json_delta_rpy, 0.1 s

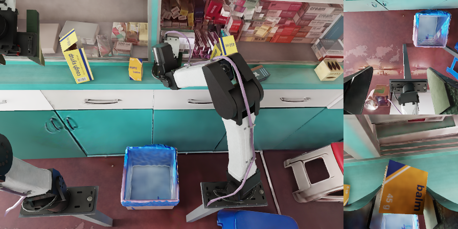R 507 -70 950, 87 -9 -48, -11 -99 0, 53. L 271 309 1220, 48 -2 -88, -2 -100 1, 87. Camera -119 6 1611, 51 -11 -85, -5 -99 9

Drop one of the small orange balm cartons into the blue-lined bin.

{"right": {"position": {"x": -10.2, "y": 2.4, "z": 0.5}, "grip": 0.55}}
